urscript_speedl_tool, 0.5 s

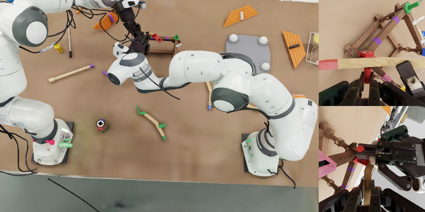R -44 995 756, 37 32 87, -40 -79 46, 17. L -100 1039 772, 34 87 -37, 60 -50 -63, 13. Camera 1205, 2 94 35, 100 -2 0

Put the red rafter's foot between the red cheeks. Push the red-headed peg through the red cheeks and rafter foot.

speedl(in_tool([0.000, 0.000, 0.000, 0.00, 0.00, 0.00]), a=5) # right
rq_move(255) # right
speedl(in_tool([0.007, 0.000, 0.000, 0.00, -0.01, 0.00]), a=5) # left
rq_move(255) # left
